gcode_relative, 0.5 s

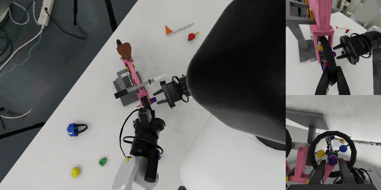R 198 -24 125, 54 79 -28, -84 53 -13, 32. L 184 54 170, 35 -80 -48, -77 -54 34, 16. Camera 187 109 928, 9 -13 -99, -82 -57 0

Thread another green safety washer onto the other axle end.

T1 G91 G1 X-59.8 Y50.4 Z6.0 A-0.9 B5.6 C-10.8 S32.0
T2 G91 G1 X0.0 Y0.0 Z0.0 A0.0 B0.0 C0.0 S0.0
